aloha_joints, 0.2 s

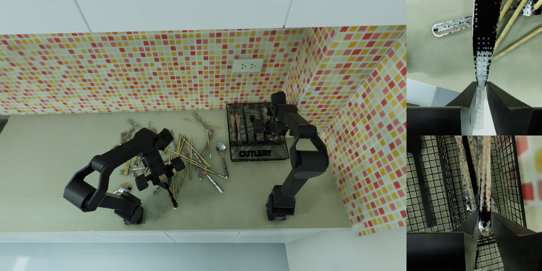R joints -4 95 60 -39 8 5, 342 -329 59, 26 -15 -95, -20 -98 10, 12. L joints -31 79 47 -73 22 -56, 95 146 79, -40 -20 -89, 47 -88 -1, 9. Camera -192 -15 896, 54 1 -84, -2 -100 -3
[-0.536, 1.385, 0.827, -1.281, 0.387, -0.975, 0.11, -0.071, 1.662, 1.054, -0.682, 0.133, 0.088, 0.14]

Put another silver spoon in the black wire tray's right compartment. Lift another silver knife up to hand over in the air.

[-0.532, 1.391, 0.832, -1.288, 0.386, -0.978, 0.01, -0.071, 1.694, 1.016, -0.609, 0.135, 0.084, 0.00]
